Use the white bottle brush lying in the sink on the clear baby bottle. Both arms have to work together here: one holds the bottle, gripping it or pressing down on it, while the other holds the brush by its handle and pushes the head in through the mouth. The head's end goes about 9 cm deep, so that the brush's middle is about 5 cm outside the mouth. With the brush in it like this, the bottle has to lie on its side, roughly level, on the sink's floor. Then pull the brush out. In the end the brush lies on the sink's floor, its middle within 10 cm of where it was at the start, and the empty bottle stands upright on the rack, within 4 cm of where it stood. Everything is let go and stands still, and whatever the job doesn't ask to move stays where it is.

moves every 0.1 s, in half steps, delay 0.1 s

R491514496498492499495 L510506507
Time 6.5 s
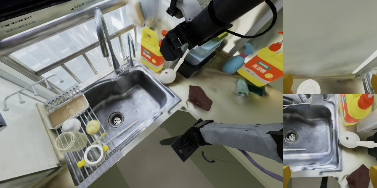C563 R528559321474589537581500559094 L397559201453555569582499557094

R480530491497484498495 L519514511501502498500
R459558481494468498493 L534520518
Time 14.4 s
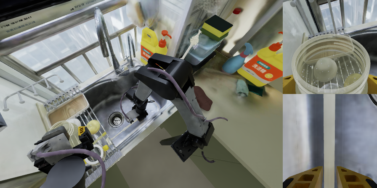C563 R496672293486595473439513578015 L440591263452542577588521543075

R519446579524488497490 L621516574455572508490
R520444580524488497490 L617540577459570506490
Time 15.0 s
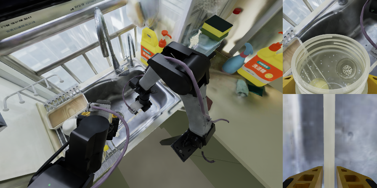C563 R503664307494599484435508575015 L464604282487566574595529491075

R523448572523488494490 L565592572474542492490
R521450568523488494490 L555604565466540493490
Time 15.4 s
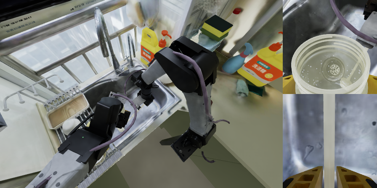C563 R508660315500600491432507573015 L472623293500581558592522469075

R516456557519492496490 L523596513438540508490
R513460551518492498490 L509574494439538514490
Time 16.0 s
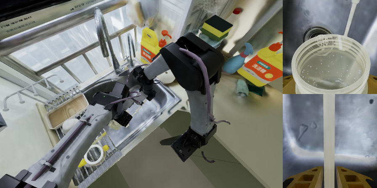C563 R511658322505600497429505570015 L470644286492600503579508440075

R498472523510498502490 L457582453461524514490
R498474520510500502490 L455584452472518512490
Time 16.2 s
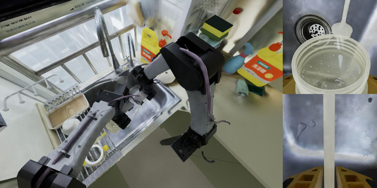C563 R511658322505600497428505570015 L467651282488599491576503435075

R499474519509500504490 L456584455479514510490
R499472519509500504490 L458580456485510507490
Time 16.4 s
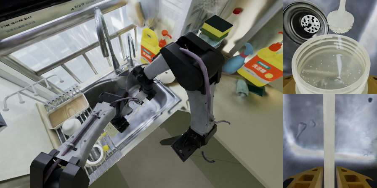C563 R511658322505600497428505570015 L464656279486598486574501433075

R500472517508500503490 L459584454487508508490
R498482513505500503490 L462580457488506506490
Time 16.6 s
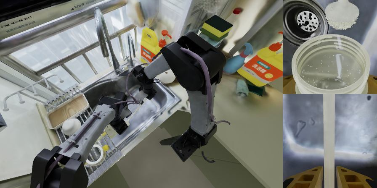C563 R511656324504600500428503570015 L462662277485598485573500432075

R497496505499500504490 L469574461489506505490
R493510495493500507490 L476564468492504504490
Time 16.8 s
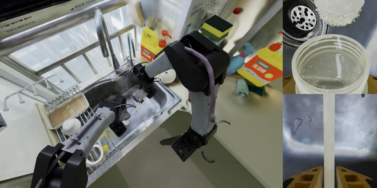C563 R511655325504600501428502570015 L460667275485598484573500431075

R488518492490500510490 L478556472492504504490
R485526487485500514490 L481546475492504504490
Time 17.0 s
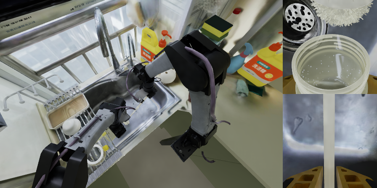C563 R511655325503600501428501570015 L459671274484597484572500431075

R483534483483500515490 L484538477492504504490
R485538480481500514490 L486530478492502504490
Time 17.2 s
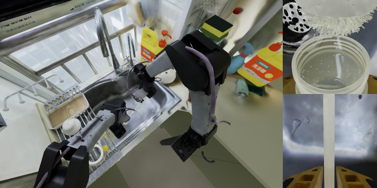C563 R510656325499600499429500570015 L459673273484597483572500431075

R486536478482498512490 L486522481493502503490
R488528482486498510490 L487518484495502504490
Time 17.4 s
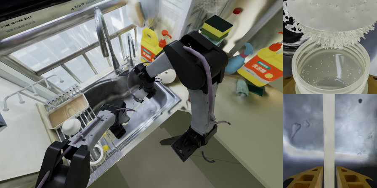C563 R510657324497600496428500570015 L459674273484597482572500431075

R490522486488500506490 L489516485
R492520487491500503490 L489516485496502502490
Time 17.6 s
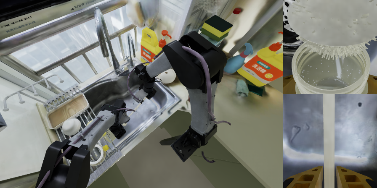C563 R509658324495600495428500569015 L459674273484597483572500431075

R495520487491500503490 L489516485
R496520488491500503490 L489512485493502503490
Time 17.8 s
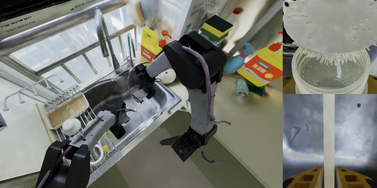C563 R509657324495600495428500569014 L458675272483597483572500430075

R496520485491500503490 L492508490
R498516489492500502490 L494508491
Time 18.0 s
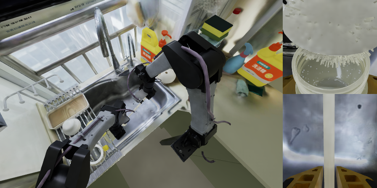C563 R509659323495600493428501569014 L458675272483597482571500430075

R496508495 L496508495
R496504499 L497508493
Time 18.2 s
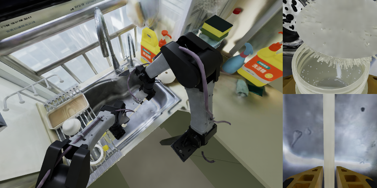C563 R508660323494599492428502569015 L458675272483597482571500430075

R498500499 L497508493
L497508493
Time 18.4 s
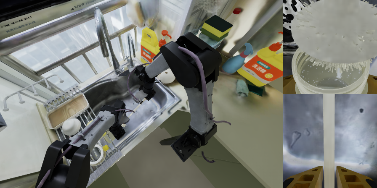C563 R508660323494599491428502569015 L458675272483597482571500430075

L497508493
L497508493
L498508496
L498508496
L498506496
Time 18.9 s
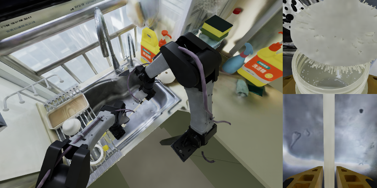C563 R508660323494599491428502569015 L458675272483597482571500430075

L498506496
L498506496
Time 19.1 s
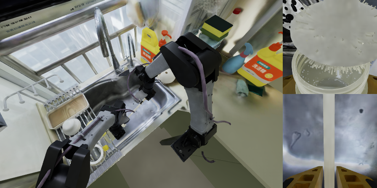C563 R508660323494599491428502569015 L458675272483597482571500430075

L498508496
R495500497 L498508496
R489500495 L498506496
R484500491 L498506496
R481500489 L498506496
R477500484 L498506496
R477500484 L498506496
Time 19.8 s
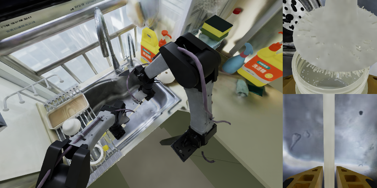C563 R507660321494599491428502569015 L458675272483597482571500430075

R478500482 L498506496
R481500482 L498506496
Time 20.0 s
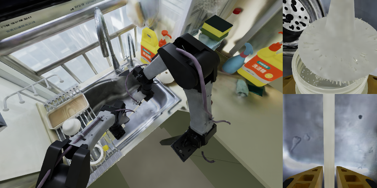C563 R505660320494599491428502569015 L458675272483597482571500430075

R479500481 L498506496
R480500479 L498506496
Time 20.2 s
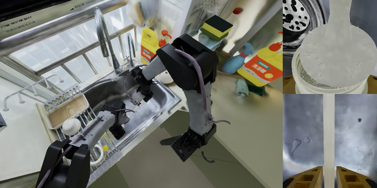C563 R504660319494599491428502569015 L458675272483597482571500430075

R479502478 L499508494
R478504475499504502490 L498506496
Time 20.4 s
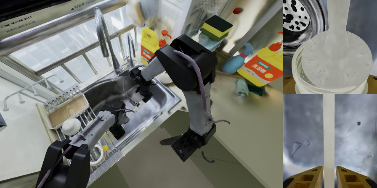C563 R503660318494599491428502569015 L458675272483597482571500430075

R476518471494504505490 L498506496
R476530464489504509490 L498508496
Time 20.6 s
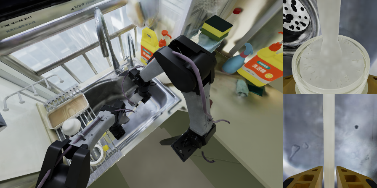C563 R500660318492599492428500569015 L458675272483597482571500430075

R478548455481502514490 L498508496
R475554451477502516490 L499508494
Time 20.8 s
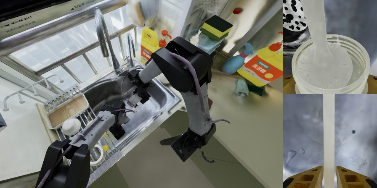C563 R498664317489599490428499569015 L458675272483597482571500430075

R477552450474502516490 L499506494
R477546450475502515490 L498506496
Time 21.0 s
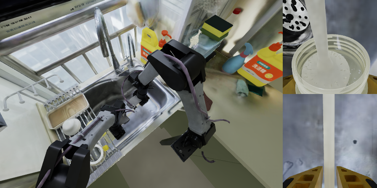C563 R497668314485598484428500569015 L458675272483597482571500430075

R476532457481502514490 L499508494
R476522464485502511490 L499506494
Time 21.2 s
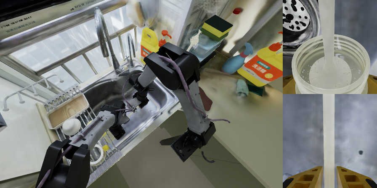C563 R495672311482596480428501570015 L458675272483597482571500430075

R480512469490502508490 L499506494
R483508471491502506490 L499506494
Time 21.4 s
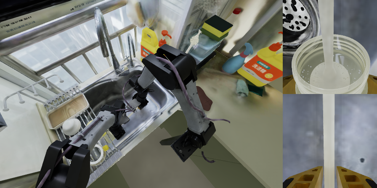C563 R494673310479595478428501570015 L458675272483597482571500430075

R489504478493500503490 L499506494
R495502479493500500490 L499506494
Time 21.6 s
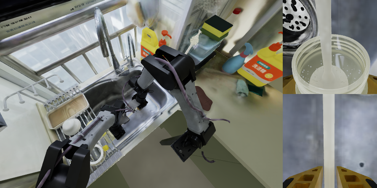C563 R493673310478595477428500570015 L458675272483597482571500430075

R496502481 L499506494
R496502485 L499506494
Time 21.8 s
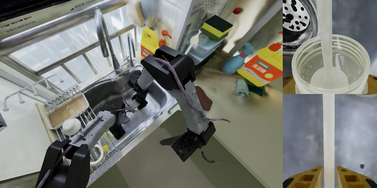C563 R493674309478595477428500570015 L458675272483597482571500430075

R495500487 L499506494
R496500488 L499506494
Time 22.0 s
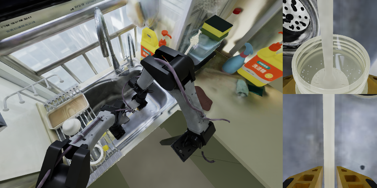C563 R493674309478595476428501570015 L458675272483597482571500430075

R498500492 L499506494
R501500496 L499506494
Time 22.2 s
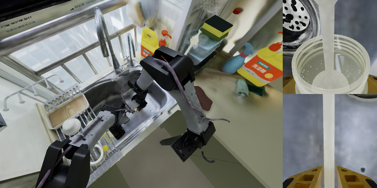C563 R492674308478594476428501570015 L458675272483597482571500430075

L499506494
L499506494
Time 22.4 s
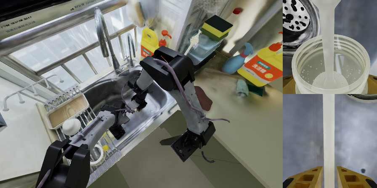C563 R492674308478594476428501570015 L458675272483597482571500430075

L499506494
L499506494
L499506494
R507496505503500499490 L499506494
R510492510504500498490 L499506494
R521476519510500492490 L499506494
R528460529516500487490 L499506494
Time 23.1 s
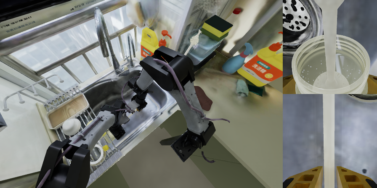C563 R493674307480594474428504570015 L458675272483597482571500430075

R531440543524500483490 L499506494
R532422556533498481490 L499506494
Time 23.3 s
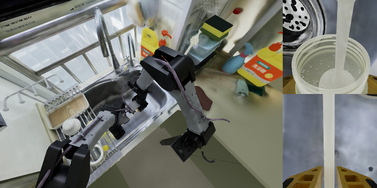C563 R495671308484596476429506570015 L458675272483597482571500430075

R535428558533498481490 L499506494
R538438558531498483490 L499506494
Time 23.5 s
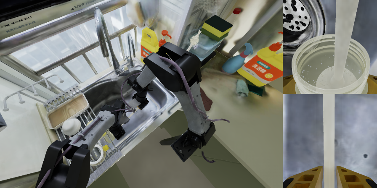C563 R497665311489598482429505570014 L458675272483597482571500430075

R542456558524498487490 L499506494
R545468561519498494490 L499506494
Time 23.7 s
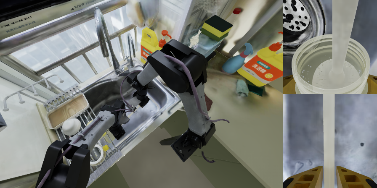C563 R499663313493599485429505570014 L458675272483597482571500430075

R546476564517498497490 L499506494
R543476564514496500490 L499506494
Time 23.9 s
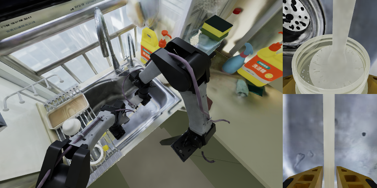C563 R503663316494599487430505571014 L458675272483597482571500430075

R536466557518494495490 L499506494
R530454555520494492490 L499506494
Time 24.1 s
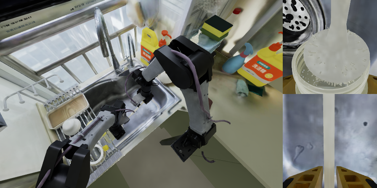C563 R506663319494599487431505572014 L458675272483597482571500430075

R522448552525492488490 L499506494
R520446553529492486490 L499506494
